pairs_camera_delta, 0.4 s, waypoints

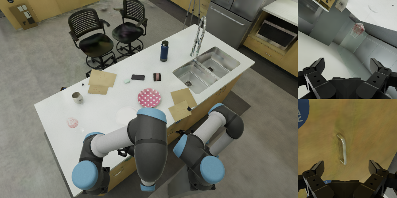R 284 363 1606, -79 1 62, 35 83 43, 85. L -212 286 1097, -87 -38 30, -38 92 9, 85. Camera 1338, 0 -55 -84

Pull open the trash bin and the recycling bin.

R: position x=+0 y=+0 z=+0 rotation rx=+0.1 ry=+0.0 rz=-0.1 | L: position x=+42 y=+103 z=+67 rotation rx=+9.3 ry=+12.3 rz=-4.9
